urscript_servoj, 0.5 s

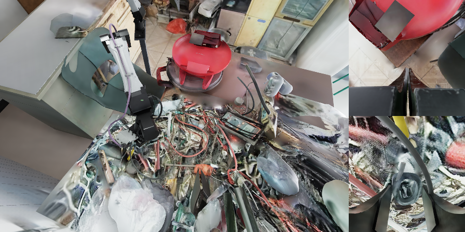R joints -71 81 52 -49 22 60, 48 -565 81, -30 -30 -90, -72 69 0, 47. L joints -18 67 66 -44 34 40, 265 141 246, 38 -71 -59, -92 -36 -16, 0. Camera 171 -829 810, 3 45 -89, 100 -7 0
servoj([-1.2466, 1.4209, 0.9146, -0.8552, 0.3883, 1.0512]) # right
rq_move(117) # right
servoj([-0.3210, 1.1659, 1.1525, -0.7700, 0.5905, 0.7029]) # left
rq_move(255) # left

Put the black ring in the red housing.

servoj([-1.1409, 1.1690, 1.0312, -1.0489, 0.3923, 0.9852]) # right
rq_move(251) # right
